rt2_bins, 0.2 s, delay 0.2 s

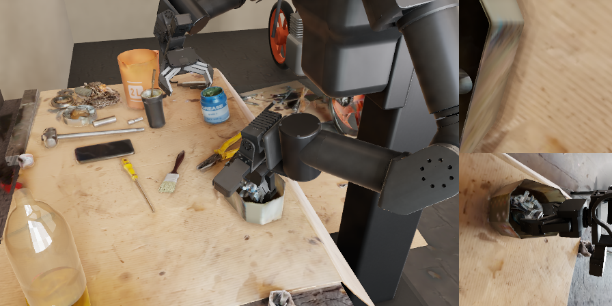R 293 -165 213, -17 75 -64, 97 23 0, 107. L 208 67 60, 3 -33 -94, 61 -74 28, 89. Camera 440 823 701, -20 -80 -56, -97 25 -1

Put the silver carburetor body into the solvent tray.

0 128 128 128 128 128 128 0 127 131 138 128 129 128 41
